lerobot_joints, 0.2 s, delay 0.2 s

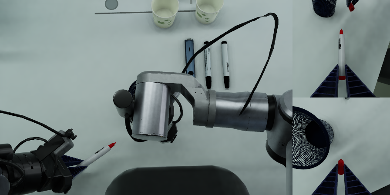R joints -67 -27 70 -98 -59 88 28, 292 -16 75, 6 -5 -100, -56 -83 1, 15. L joints 13 56 -16 -124 75 51 123, 214 159 74, 19 -64 -74, -80 -54 26, 16. Camera 114 6 1129, 24 -1 -97, -3 -100 0
{"right_j1.pos": -67.1, "right_j2.pos": -26.5, "right_j3.pos": 70.1, "right_j4.pos": -98.1, "right_j5.pos": -59.2, "right_j6.pos": 88.5, "right_j7.pos": 28.4, "right_grip.pos": 14, "left_j1.pos": 13.4, "left_j2.pos": 56.1, "left_j3.pos": -15.7, "left_j4.pos": -124.0, "left_j5.pos": 74.7, "left_j6.pos": 51.3, "left_j7.pos": 123.0, "left_grip.pos": 15}

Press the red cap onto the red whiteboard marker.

{"right_j1.pos": -66.2, "right_j2.pos": -19.0, "right_j3.pos": 65.9, "right_j4.pos": -93.6, "right_j5.pos": -56.7, "right_j6.pos": 93.2, "right_j7.pos": 52.9, "right_grip.pos": 0, "left_j1.pos": 6.5, "left_j2.pos": 55.3, "left_j3.pos": -18.0, "left_j4.pos": -121.1, "left_j5.pos": 78.6, "left_j6.pos": 55.6, "left_j7.pos": 123.9, "left_grip.pos": 0}
